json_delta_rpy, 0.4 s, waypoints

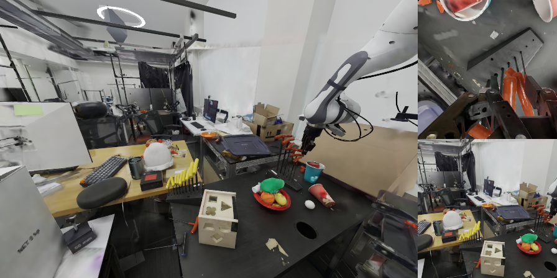R 492 -333 239, 14 -15 -98, -46 87 -20, 34. Camera 325 529 564, 71 -61 -35, -65 -76 1

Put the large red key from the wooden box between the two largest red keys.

{"arm": {"position": {"x": 2.2, "y": -1.2, "z": -0.2}, "rotation": {"roll": -0.1, "pitch": -0.1, "yaw": -0.3}, "grip": 0.00}}
